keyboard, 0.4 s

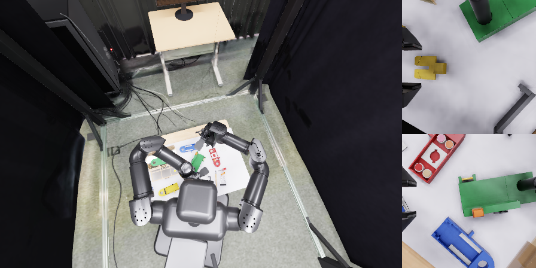R 55 1141 397, -5 100 -7, -82 0 57, 29. L -58 1199 100, -10 99 -6, 59 1 -81, 43. Camera 1294, 2 92 38, 100 -2 0

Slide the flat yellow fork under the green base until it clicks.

L> d6 f9 w3 l1 x11
